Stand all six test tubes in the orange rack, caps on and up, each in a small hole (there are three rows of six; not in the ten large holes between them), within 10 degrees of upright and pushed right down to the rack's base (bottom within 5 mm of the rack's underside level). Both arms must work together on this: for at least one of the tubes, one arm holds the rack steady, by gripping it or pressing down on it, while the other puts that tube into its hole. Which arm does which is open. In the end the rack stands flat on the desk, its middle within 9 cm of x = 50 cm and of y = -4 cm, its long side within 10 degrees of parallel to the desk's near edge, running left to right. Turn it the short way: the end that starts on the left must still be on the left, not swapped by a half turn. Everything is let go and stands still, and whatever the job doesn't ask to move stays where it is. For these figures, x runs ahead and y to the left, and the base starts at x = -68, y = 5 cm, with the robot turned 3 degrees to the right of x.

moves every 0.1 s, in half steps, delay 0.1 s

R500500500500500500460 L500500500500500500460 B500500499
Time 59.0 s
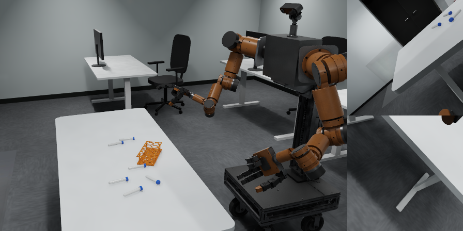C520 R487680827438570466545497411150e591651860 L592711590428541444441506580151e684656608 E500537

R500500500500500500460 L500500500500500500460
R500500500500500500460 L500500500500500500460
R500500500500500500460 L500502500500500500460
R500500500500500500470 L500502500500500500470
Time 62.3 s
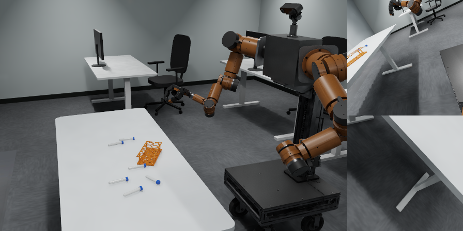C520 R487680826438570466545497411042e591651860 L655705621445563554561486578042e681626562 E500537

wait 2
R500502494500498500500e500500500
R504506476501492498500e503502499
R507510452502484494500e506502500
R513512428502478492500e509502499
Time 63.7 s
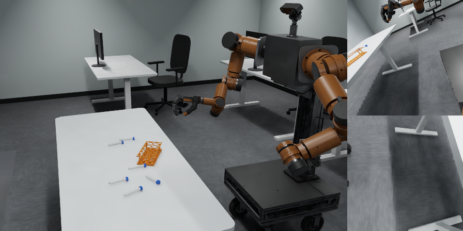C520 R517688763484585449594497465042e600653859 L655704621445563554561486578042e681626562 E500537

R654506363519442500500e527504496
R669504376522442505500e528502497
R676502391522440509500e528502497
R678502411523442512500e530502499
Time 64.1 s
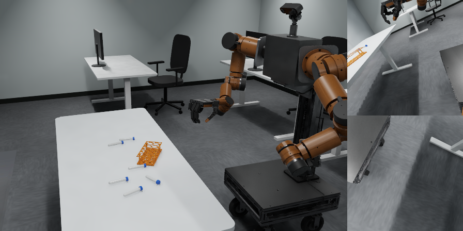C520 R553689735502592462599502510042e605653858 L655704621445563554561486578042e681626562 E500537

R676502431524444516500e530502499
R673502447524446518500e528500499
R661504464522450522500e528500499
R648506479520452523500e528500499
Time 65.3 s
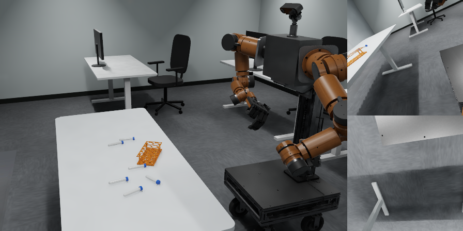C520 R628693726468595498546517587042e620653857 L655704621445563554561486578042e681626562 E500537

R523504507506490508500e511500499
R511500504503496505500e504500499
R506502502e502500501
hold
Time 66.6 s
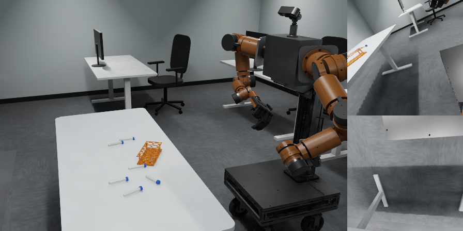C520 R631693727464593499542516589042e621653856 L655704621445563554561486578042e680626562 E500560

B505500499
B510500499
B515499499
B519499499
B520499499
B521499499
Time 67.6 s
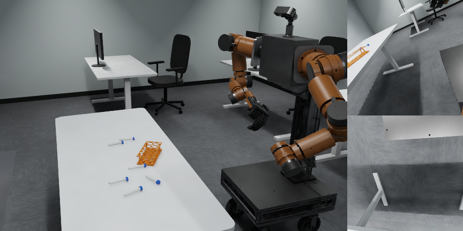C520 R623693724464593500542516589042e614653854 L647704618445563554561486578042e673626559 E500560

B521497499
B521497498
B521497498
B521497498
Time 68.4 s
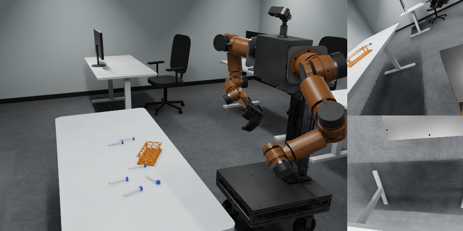C520 R614693722464593500542516589042e605653852 L637704616445563555561486578042e662626557 E500560

B522497498
B522497498
B522497498
B521497499
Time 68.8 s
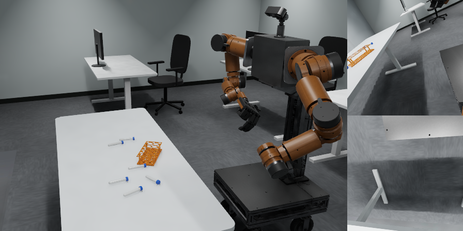C520 R609693721464593500543516589042e600653851 L632704615445563555562486578042e657626556 E500560

B521497499
B521497499
B521497498
B521497498
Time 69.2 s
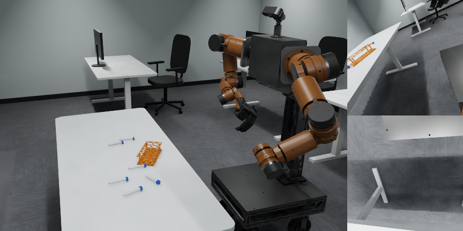C520 R604693719464593500543516589042e596653850 L627704613445563555562486578042e652626554 E500560

B521497498
B521497498
B521497498
B521497499
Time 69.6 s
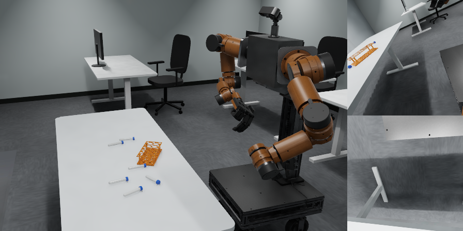C520 R599693718464593500543516589042e591653848 L622704612445563555562486577042e646626553 E500560

B521497499
B521497499
B521497498
B521497498
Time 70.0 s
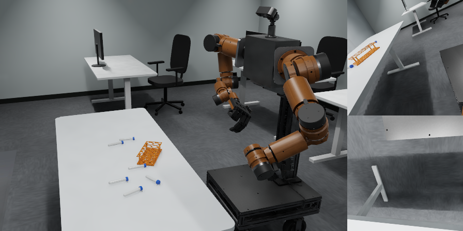C520 R594693717464593500543516589042e586653847 L617704611446563555562486577042e641626552 E500560

B521497498
B521497499
B521497499
B522497499
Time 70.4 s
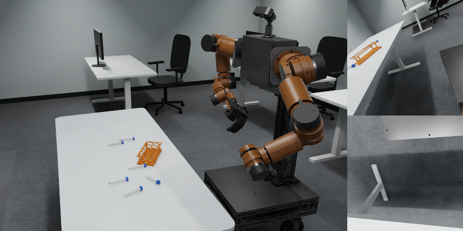C520 R589693716464593500543516589042e582653846 L612704610446563555562486577042e636626551 E500560

B522497498
B522497498
B521497498
B521497498
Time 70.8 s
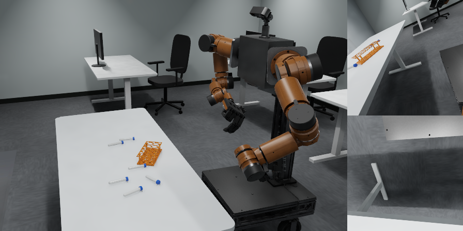C520 R584693715464593500543516589042e577653845 L606704609446563555562486577042e631626549 E500560

B521497499
B521497499
B521497499
B521497498
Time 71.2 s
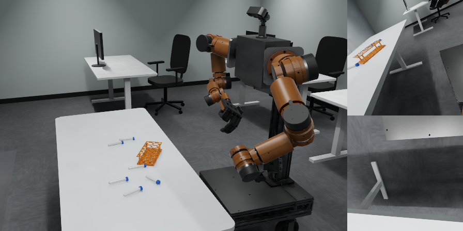C520 R579693714464593500544516588042e573653844 L601704608446563555562486577042e626626548 E500560

B521497498
B521497498
B521497498
B521497498
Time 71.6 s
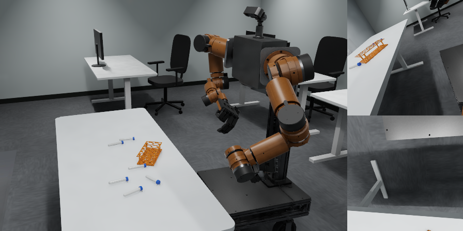C520 R575693713464593500544516588042e568653843 L596704607446563555563486577042e620626547 E500560

B521497499
B521497499
B522497499
B522497498
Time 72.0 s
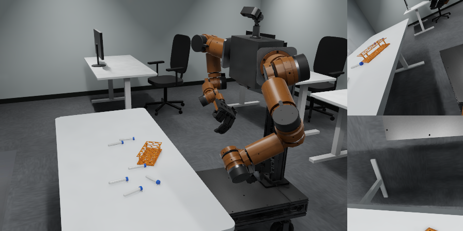C520 R570693712464593500544516588042e563653842 L591704606446563556563486577042e615626546 E500560

B522497498
B521497498
B521497498
B521497498
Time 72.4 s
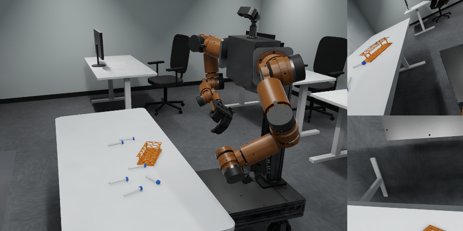C520 R565693711464593500544516588042e559653841 L586704604446563556563486576042e610626545 E500560

B521497499
B521497499
B521497499
B521497498
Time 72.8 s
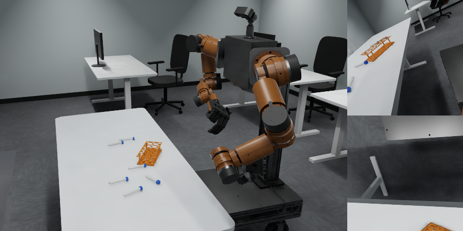C520 R560693710464593500544516588042e554653840 L581704603446563556563486576042e604626544 E500560

B521497498
B521497498
B521497498
B521497499
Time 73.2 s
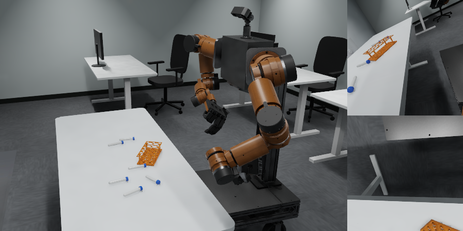C520 R555693709464593501545516588042e549653839 L576704602447563556563486576042e599626543 E500560

B521497499
B522497499
B522497498
B522497498
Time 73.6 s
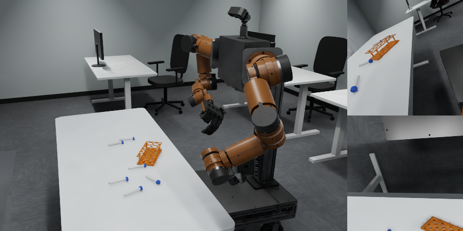C520 R550693708464593501545516588042e545653838 L571704601447563556563486576042e594626541 E500560

B521497498
B521497498
B521497499
B521497499
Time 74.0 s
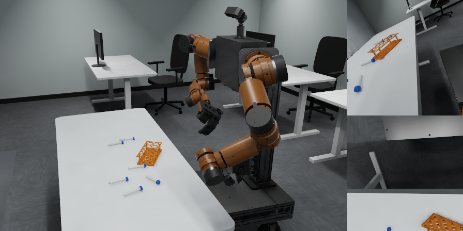C520 R545693707464593501545516588042e540653837 L565704600447563556564486576042e589626540 E500560

B521497499
B521497498
B521497498
B521497498
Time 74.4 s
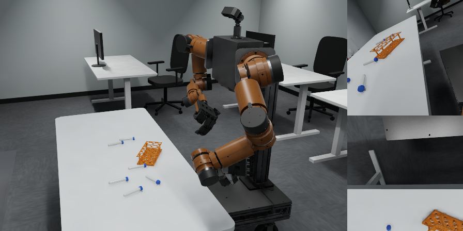C520 R540693706464593501545516588042e536653836 L560704599447563556564486576042e583626539 E500560

B521497498
B521497499
B522497499
B522497499
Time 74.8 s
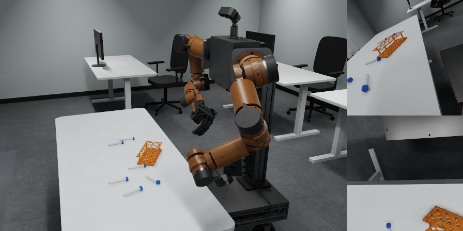C520 R535693705464593501545516588042e531653835 L555704598447563556564486576042e578626538 E500560

B522497498
B521497498
B521497498
B521497498
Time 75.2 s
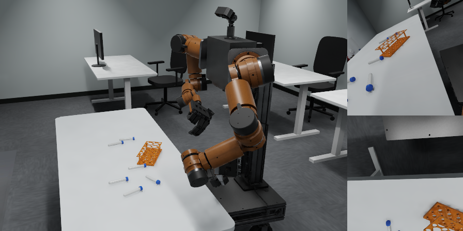C520 R530693704464593501546516587042e526653834 L550704597447563557564486575042e573626537 E500560

B521497499
B521497499
B521497499
B521497498
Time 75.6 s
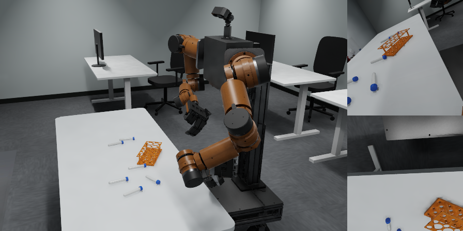C520 R525693703464593501546516587042e522653833 L545704596447563557564486575042e568626536 E500560

B521497498
B521497498
B521497498
B522497499
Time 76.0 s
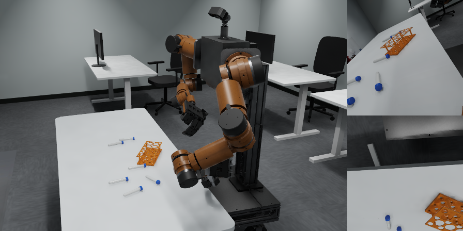C520 R521693702464593501546516587042e517653832 L540704595447563557565486575042e562626535 E500560

B522497499
B522497499
B521497498
B521497498
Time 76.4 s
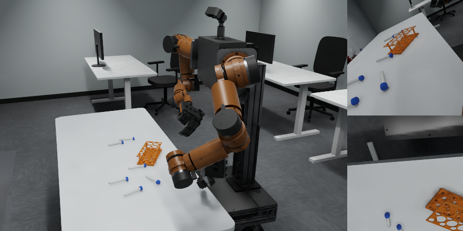C520 R516693701464593501546516587042e512653831 L534704594447563557565486575042e557626534 E500560

B521497498
B521497499
B521497498
B521497498
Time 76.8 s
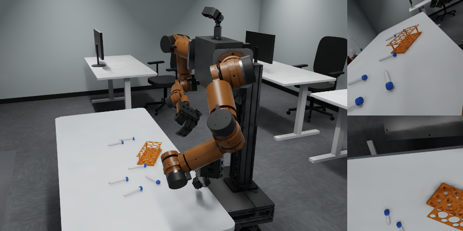C520 R511693700464593501546516587042e508653830 L529704593448563557565486575042e552626533 E500560

B521497499
B521497498
B521497499
B522497499
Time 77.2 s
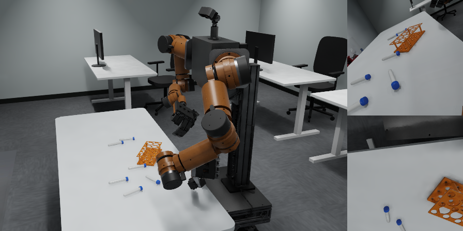C520 R506693699464593501546516587042e503653829 L524704592448563557565486575042e547626532 E500560

B522497498
B522497498
B521497498
B521497498
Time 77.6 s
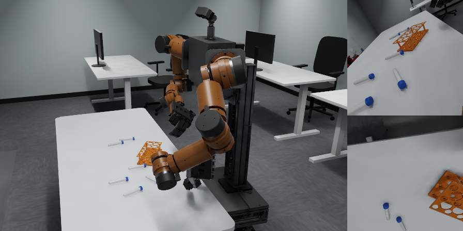C520 R501693698464593501547516587042e498653829 L519704591448563557565486575042e541626531 E500560

B521497498
B521497499
B521497499
B521497499
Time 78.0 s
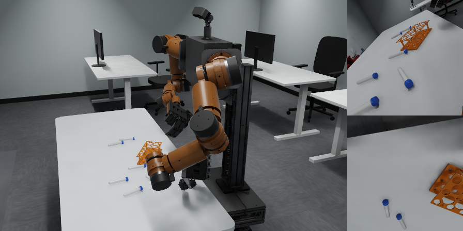C520 R496693697464593501547516587042e494653828 L514704590448563557565486574042e536626530 E500560

B521497499
B521497498
B522497498
B522497498
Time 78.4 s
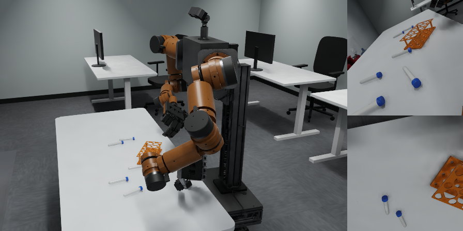C520 R491693697464593502547516587042e489653827 L509704590448563557565486574042e531626529 E500560

B522497498
B521497498
B521497499
B521497499
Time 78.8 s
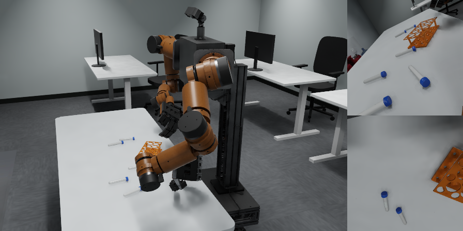C520 R486693696464593502547516587042e484653826 L503704589448563558566486574042e525626528 E500560

B521497498
B521497498
B521497498
B521497498
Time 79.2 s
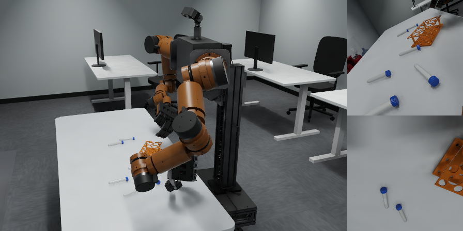C520 R481693695464593502547516586042e480653825 L498704588448563558566486574042e520626527 E500560

B521497499
B522497499
B522497499
B522497499
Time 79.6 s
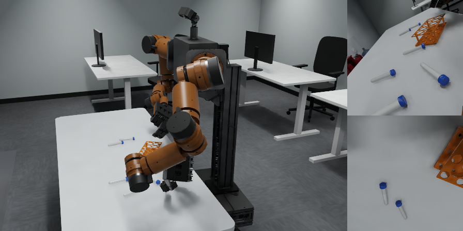C520 R476693694464593502548516586042e475653824 L493704587448563558566486574042e515626526 E500560

B521497498
B521497498
B521497498
B516497499
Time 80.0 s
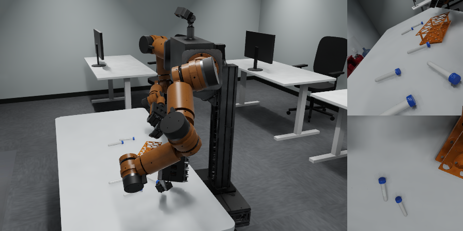C520 R471693693464593502548516586042e471653824 L488704586449563558566486574042e510626526 E500560

B511498499
B507498499
hold
hold
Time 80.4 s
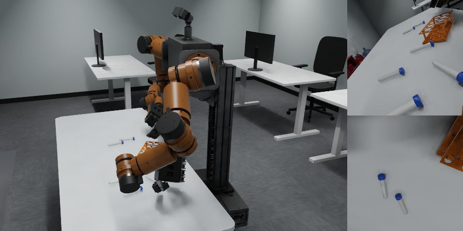C520 R469693693464593502548516586042e468653823 L485704586449563558566486574042e507626525 E500560

hold
hold
hold
R502508507500500500530 L497504505
R503516513500500500530 L495508511
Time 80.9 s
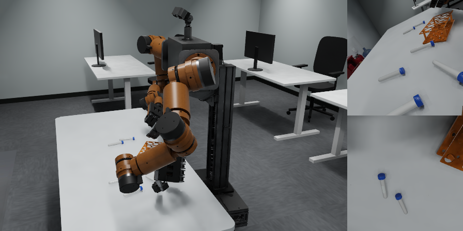C520 R469694693464593502548517586062e468653824 L485705586449563558566486574042e506626525 E500560

R503516513502498500509 L495508511
R500516506 L496506507e484492498
R500516502 L496504507e483488496
R500516500 L497504503
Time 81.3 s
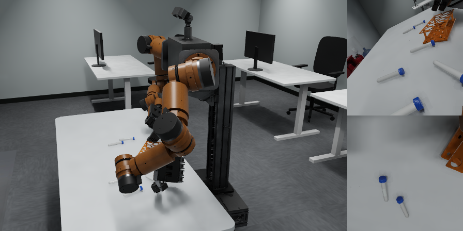C520 R469697695464593502547516587071e466653825 L484706588449563558566486574042e505626526 E500560

R500516500 L497504505
R500514500 L499504506
R500512500 L499502504
R500510500 L497502505
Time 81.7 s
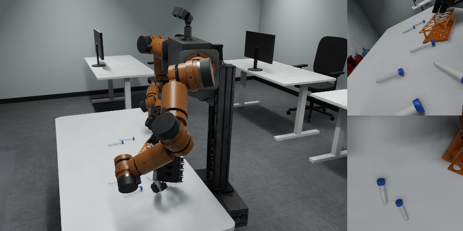C520 R469700695464593502547516587071e464653824 L484707589449563558566486574042e503626526 E500560

R500510500 L496504507e488494499
R500508500 L499504506e486492499
R500508500 L499504504
R500508500 L497504503
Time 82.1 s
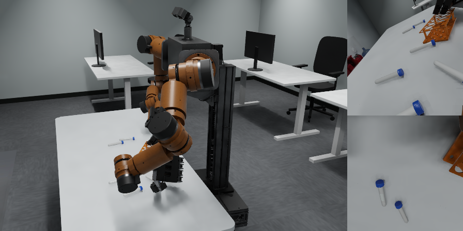C520 R469702695464593502547516587071e464653824 L483707590449563558566486574042e502626527 E500560

R500506500 L497502503
R500506500 L499502504
R500506500 L499504504
R500504500 L499504504
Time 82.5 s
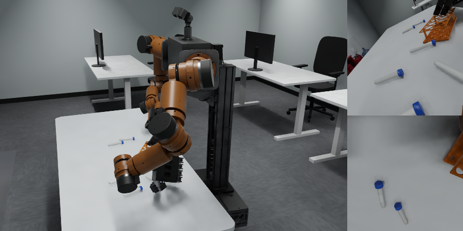C520 R469703695464593502547516587071e463653824 L483708591449563558566486574042e501626527 E500560

R500504500 L499502504
R500504500 L499502504e490494500
R500504500e485500501 L497502505499498498500e488494499
R500504500e485500501 L497502503
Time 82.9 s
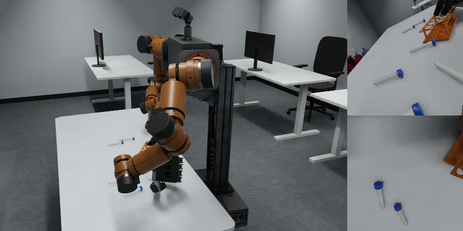C520 R469703695464593502547517587071e462653824 L482708592449564557566486574042e500626527 E500560

R503508503 L499504504
R501506502 L499504504
R500504500 L499502504
R500504500500500500479
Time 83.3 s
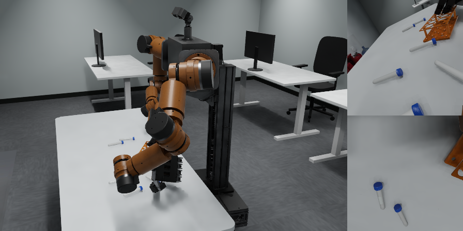C520 R469704695464593502547516587071e461653824 L482709592449564557565486574042e500626528 E500560

R500504500500500500479
hold
hold
hold
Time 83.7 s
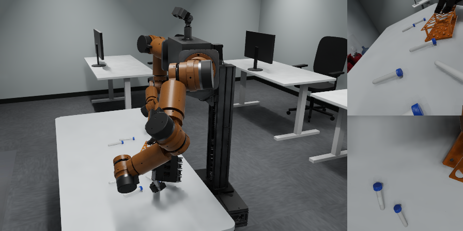C520 R469705695464593502547516587051e459653824 L482709592449564557565486574042e500627528 E500560

hold
R489500501 L498502510
R477500502500496500500 L496504517
R470502503500494500500e440498500 L495504519501500502500
R468502503500494502500 L495504519
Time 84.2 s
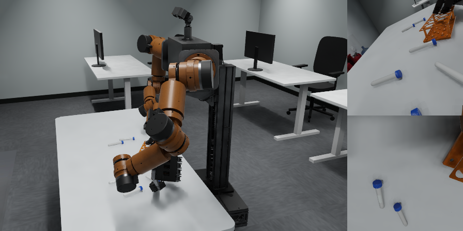C520 R465705695465594502546516588051e453653824 L481710595448564557566486574042e499628530 E500560

R470500503500494502500 L497504520
R470500503500494502500 L495504521
R481500502 L497504514
R481500502500496500500 L496508509
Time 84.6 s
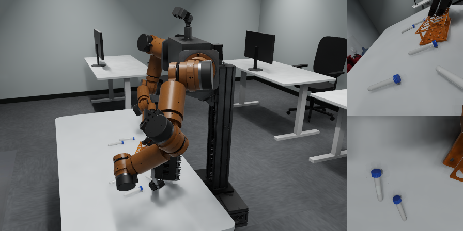C520 R460705696464593500542516589051e442651823 L480710599448564557566486574042e498630532 E500560

R475500500500496500500 L493514511
R471502501500494502500 L493514511
R473500502 L496516507
R468500503500494502500 L497518505
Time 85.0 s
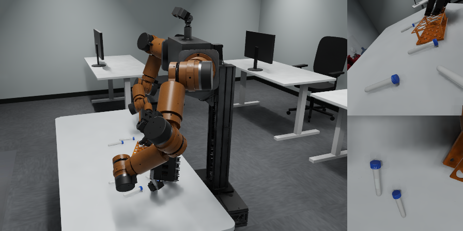C520 R454705696465594499539516590051e433648822 L479714601448564557566486574042e497632534 E500560

R479500501 L497512503
R477500503501496502500 L500506502500500500494
R475500502500496500500 L500506500500500500494
R479500501 L500504500
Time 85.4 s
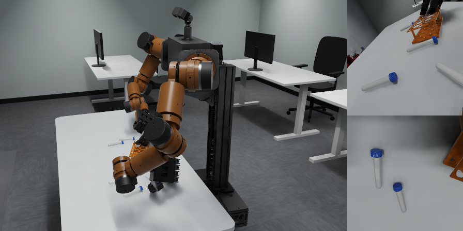C520 R450705697465594497536516592051e424644821 L479715601448563557566486574036e497633535 E500560

R479502501500496502500 L500502500500500500492
R475500502500494502500 L500502500500500500492
R477500501
R479500501500496500500 L500496500500500500492
